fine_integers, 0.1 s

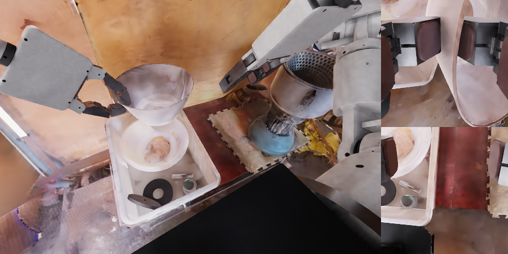R 380 -383 655, 51 7 -86, -3 -100 -9, 101. L 541 -43 580, 7 -62 -78, 18 -76 62, 15. Base. Head -29 48. Camera 54 -29 956, 58 -32 -75, -48 -88 0
37985,-38285,65538,-29472,792,-8132,10100,54065,-4271,58031,24575,2489,117,1542,0,0,0,-5038,8396

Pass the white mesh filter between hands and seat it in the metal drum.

38771,-34568,65447,-28675,2358,-5748,10100,54068,-4291,58043,24572,2484,121,1524,0,0,-2,-5031,8399
